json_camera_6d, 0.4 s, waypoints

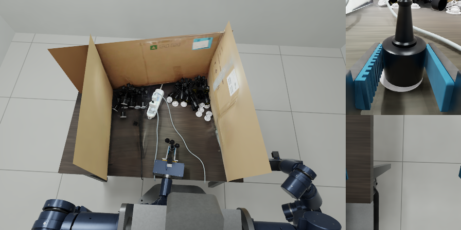R 465 227 1061, -2 8 100, 100 2 2, 92. L -4 192 1219, 14 -82 56, 99 13 -6, 31. Camera 1221, 2 -40 -92
{"right": {"position": [0.465, 0.227, 1.061], "rotation": [0.015, -0.996, 0.085, 1.000, 0.017, 0.018], "gripper": 0.092}, "left": {"position": [-0.004, 0.192, 1.219], "rotation": [0.020, -0.565, -0.825, 0.990, 0.128, -0.063], "gripper": 0.031}}

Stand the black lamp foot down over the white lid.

{"right": {"position": [0.467, 0.227, 1.061], "rotation": [0.015, -0.996, 0.085, 1.000, 0.016, 0.017], "gripper": 0.092}, "left": {"position": [-0.004, 0.194, 1.222], "rotation": [0.020, -0.568, -0.823, 0.991, 0.123, -0.061], "gripper": 0.020}}
